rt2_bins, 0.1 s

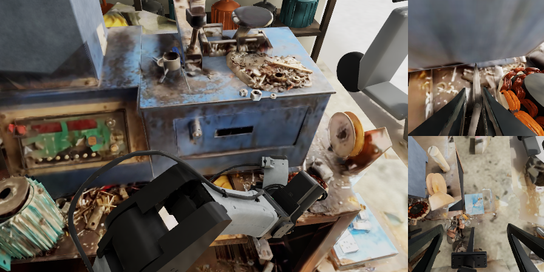R 270 -444 306, 48 -1 -88, -2 -100 0, 98. L 326 -50 14, 77 -21 -60, -20 -98 8, 27. Camera -61 175 634, 69 -10 -72, -14 -99 1

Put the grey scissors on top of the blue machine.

0 128 128 128 128 128 128 0 128 128 128 128 127 128 212
